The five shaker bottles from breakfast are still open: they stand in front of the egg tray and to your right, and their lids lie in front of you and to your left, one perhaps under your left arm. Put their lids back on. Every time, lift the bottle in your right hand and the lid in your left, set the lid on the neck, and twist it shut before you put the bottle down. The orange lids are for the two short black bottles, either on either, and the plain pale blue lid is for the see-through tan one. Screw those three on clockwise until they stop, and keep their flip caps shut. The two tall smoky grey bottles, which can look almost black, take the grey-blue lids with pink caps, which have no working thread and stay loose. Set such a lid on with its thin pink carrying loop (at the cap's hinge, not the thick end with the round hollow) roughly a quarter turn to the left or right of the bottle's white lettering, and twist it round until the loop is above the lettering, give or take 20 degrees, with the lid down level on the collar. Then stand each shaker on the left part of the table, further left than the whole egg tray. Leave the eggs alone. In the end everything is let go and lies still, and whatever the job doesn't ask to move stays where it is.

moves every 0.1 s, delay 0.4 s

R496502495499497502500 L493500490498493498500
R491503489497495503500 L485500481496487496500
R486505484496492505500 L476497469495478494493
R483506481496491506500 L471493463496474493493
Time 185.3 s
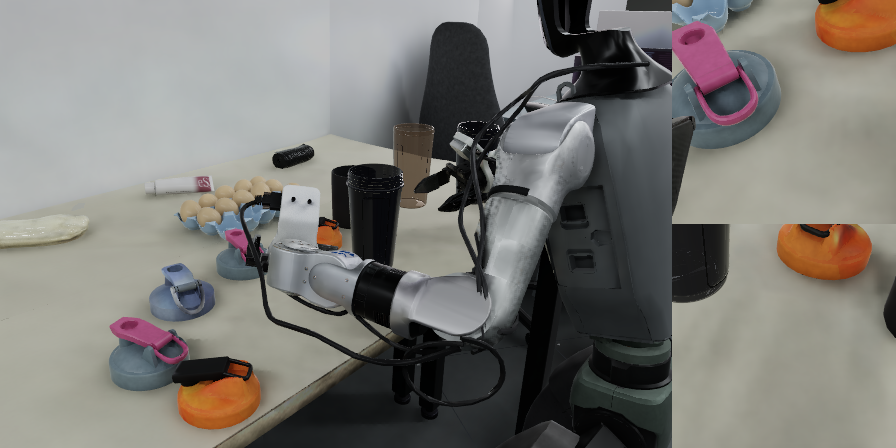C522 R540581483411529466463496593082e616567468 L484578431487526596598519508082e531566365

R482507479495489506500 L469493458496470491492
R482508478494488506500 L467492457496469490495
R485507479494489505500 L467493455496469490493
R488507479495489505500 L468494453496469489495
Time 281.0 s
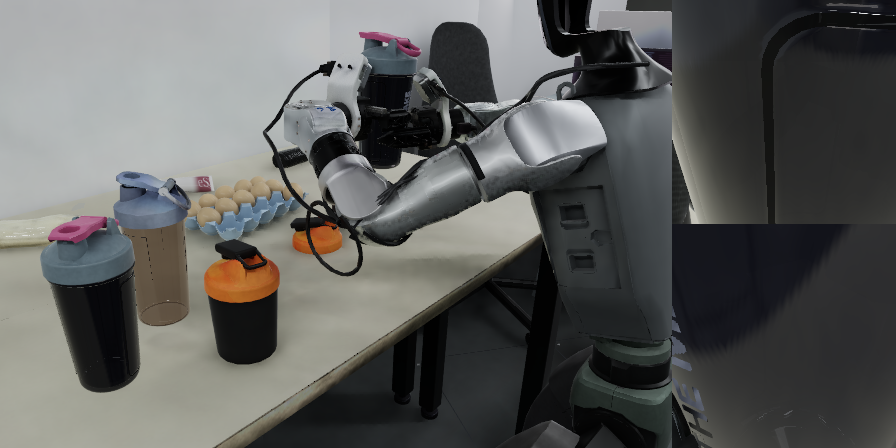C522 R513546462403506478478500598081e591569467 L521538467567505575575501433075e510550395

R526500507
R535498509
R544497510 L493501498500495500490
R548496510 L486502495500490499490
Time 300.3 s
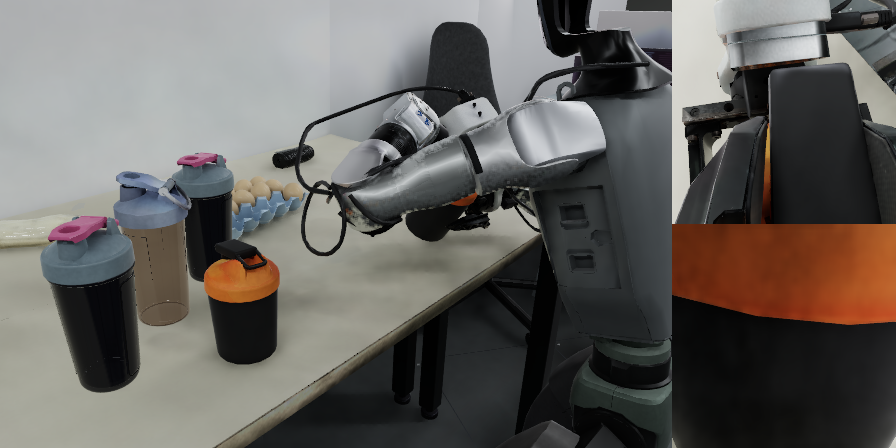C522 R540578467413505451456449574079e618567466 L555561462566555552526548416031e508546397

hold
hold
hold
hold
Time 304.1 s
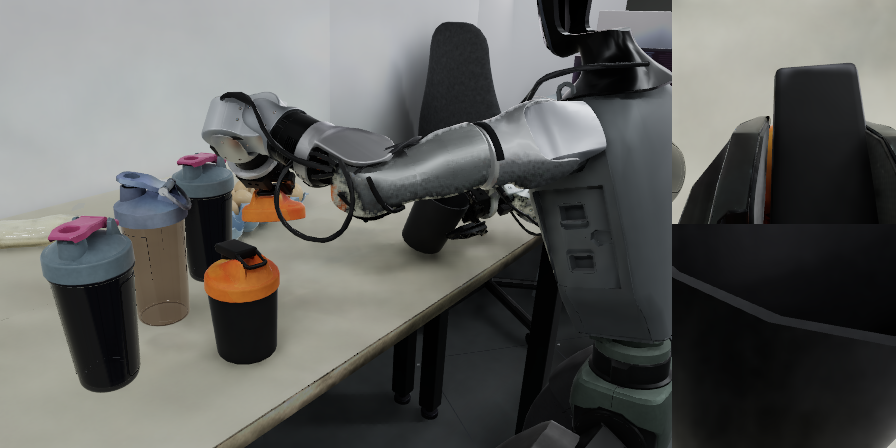C522 R540582468414506449454449572082e614569467 L480562440520566572596499474029e507536381

L498503494503500500490
L497501489504500500490
L496498485505500499490
L495495486506500499490
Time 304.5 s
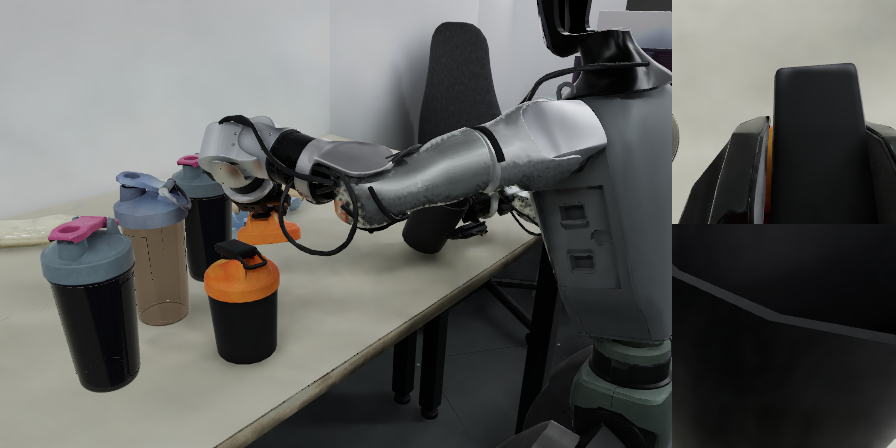C522 R540582468414507449454449572082e614569467 L478569438518567572597498477029e508538380

L496495491504500500490
L497496495
L499496497
L499497497
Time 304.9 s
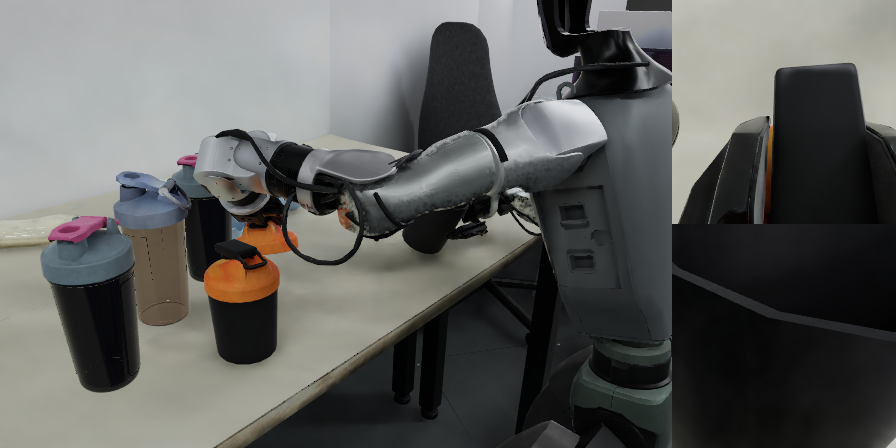C522 R540582468414507449454449572082e614569467 L477570435518564574597498478029e508540378

L499497498
L500498499
L500498499
hold
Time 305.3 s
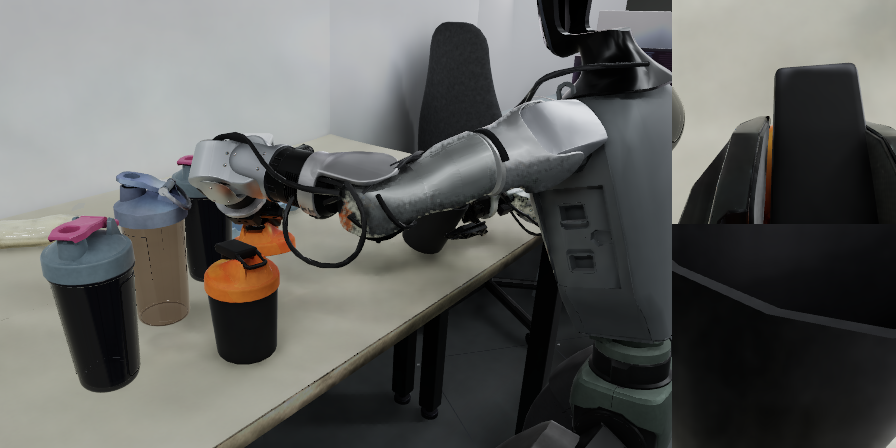C522 R540582468414507449454449572082e614569467 L477570434518563576597499478029e509540378

hold
L500500500500500500540
L500500500500500500540
L500500500500500500540
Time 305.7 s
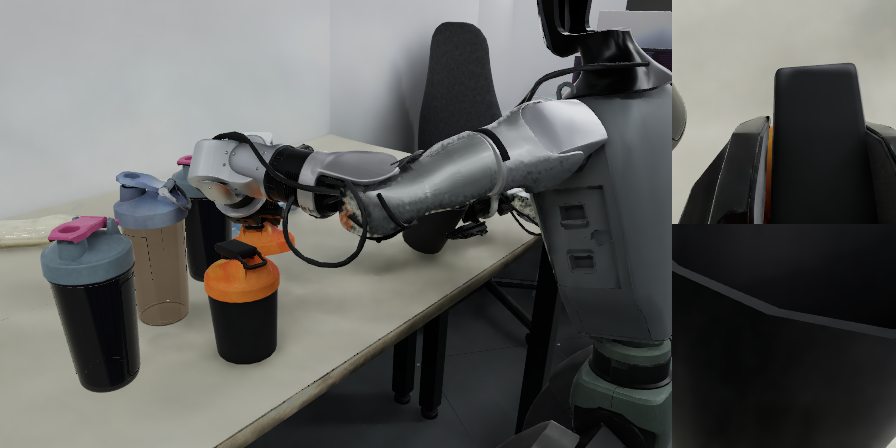C522 R540582468414507449454449572082e614569467 L476569433518562576598499478029e509539377

L500500500500500500528
L500500500500500500513
L500500500500500500506
hold
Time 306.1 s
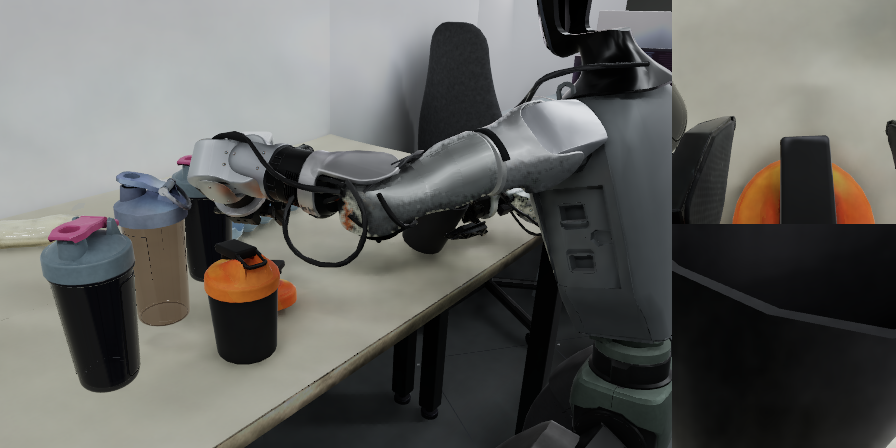C522 R540582468414507449453449572082e614569467 L476569433518562576598499478061e509539377

hold
hold
L499492493504500499500
L497483486507500498500
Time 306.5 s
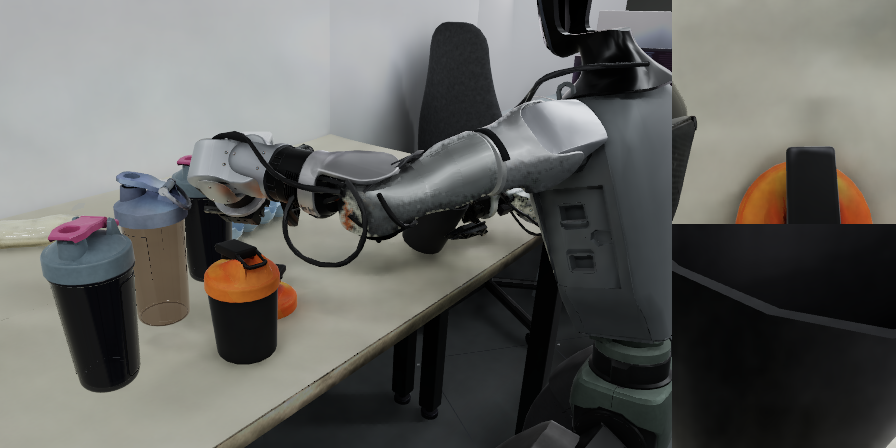C522 R540582468414507449453449572082e614569467 L476569433518562576598499478081e509539377

L494469476513499497500
L492461471517499496500
L497462472514499497500
L502467477510500498500
L505480487505500499500
L504490497503501499500
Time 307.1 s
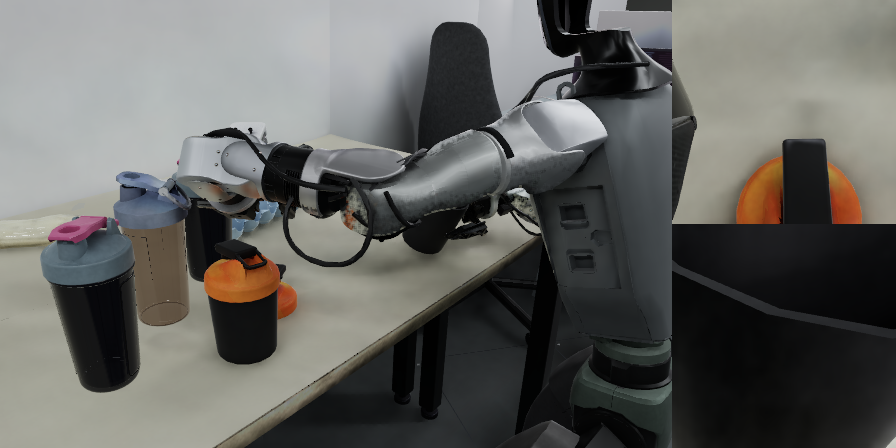C522 R540582468414507449453449572082e614569467 L475562428520554582597498478082e509538374

L502498500
hold
hold
hold
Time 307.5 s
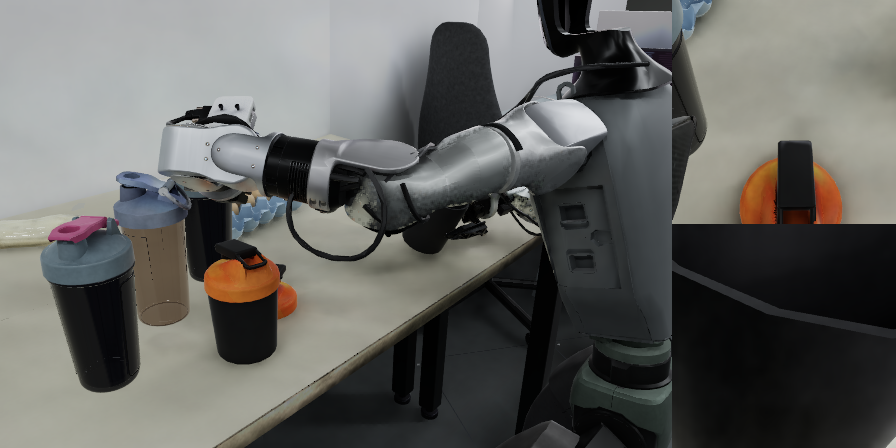C522 R540582468414507449453449572082e614569467 L475553420520545587598499478082e511535370

R499500500498500499500 L499508504495500500496
R498500501497500498500 L499514509490500501500
R496500502493501496500 L498527517483501502492
R495499503490501496500 L499536523479502501494
R494500503487502494500 L501542526476502501491
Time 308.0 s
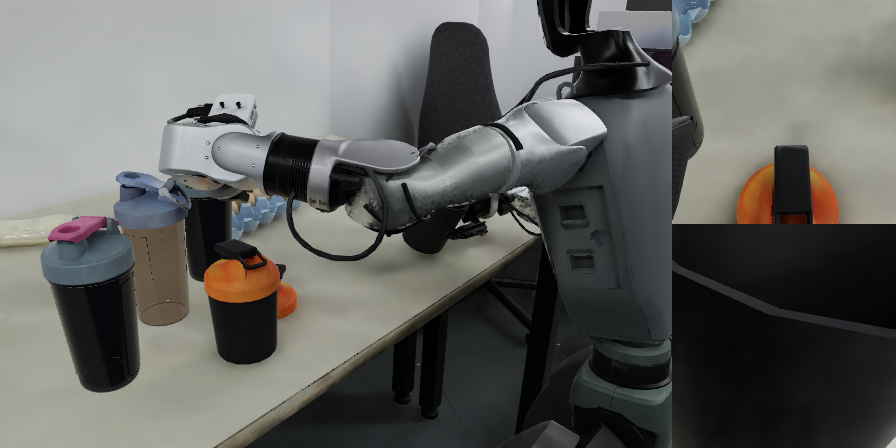C522 R540582468414507449453449572082e614569467 L476552421521544587597499478081e511535371

R493500504485502493500 L501545523473500502494
R493501503484503492500 L502542514472498504492
R492501504484503493500 L504536508472497506494
R492502503484503492500 L504527497474497507491
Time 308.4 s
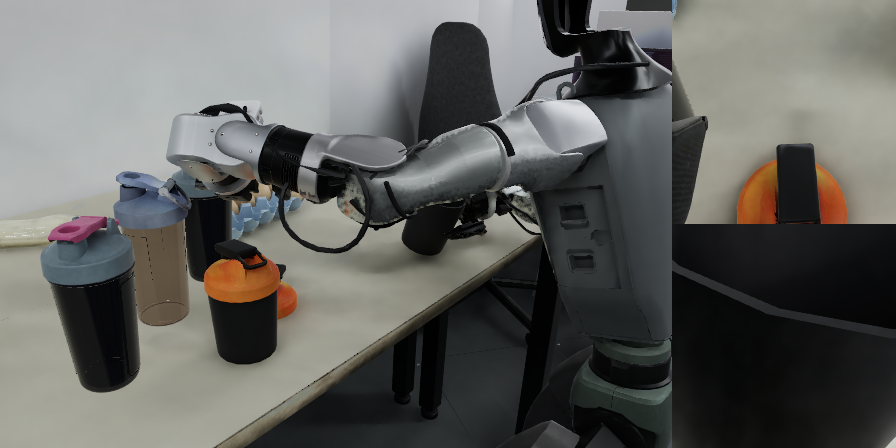C522 R539583469414507450452458577082e614569467 L476558428523557579597497475072e509535376

R492502504483504492500 L504520494476497507494
R494502503485503492500 L502513488479498507500
R495502503487503493500 L499508484481498508500e500487500
R496502502491502495500 L497506484484500507500e500488500
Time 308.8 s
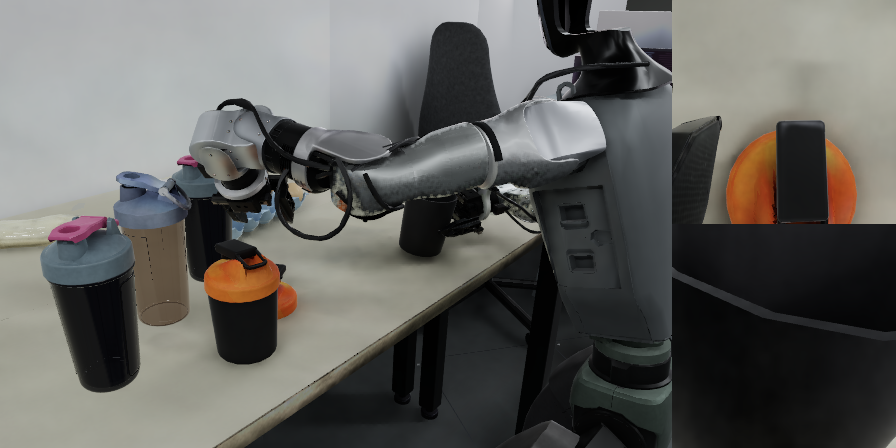C522 R536584470412505452452477585082e613569467 L477571433519579559597493478062e507536382

R496501502493502496500 L497507485486500505500
R497500501497501498500 L499508492491501502500
R498499500 L498503496495501502500
L499500500498501502500
